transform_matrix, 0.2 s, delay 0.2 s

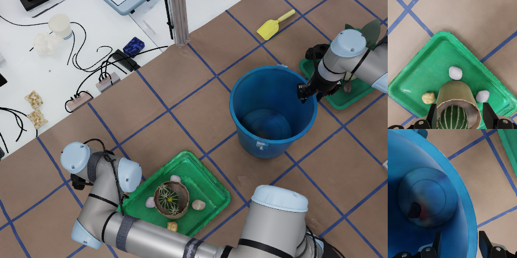R 421 -96 267, 5 8 -100, -49 -86 -9, 48. L 560 545 233, -13 -16 -98, 75 -66 0, 57. Camera 158 520 1454, 32 -20 -93, -61 -79 -4
right matrix: 0.868 -0.495 0.047 0.421 -0.497 -0.864 0.081 -0.096 0.001 -0.093 -0.996 0.267; gripper: 0.048
left matrix: 0.649 0.749 -0.134 0.560 0.733 -0.663 -0.156 0.545 -0.206 0.003 -0.979 0.233; gripper: 0.057

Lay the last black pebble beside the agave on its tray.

right matrix: 0.726 -0.687 0.024 0.440 -0.687 -0.725 0.044 -0.051 -0.013 -0.049 -0.999 0.323; gripper: 0.070
left matrix: 0.650 0.748 -0.134 0.560 0.732 -0.663 -0.155 0.545 -0.205 0.003 -0.979 0.233
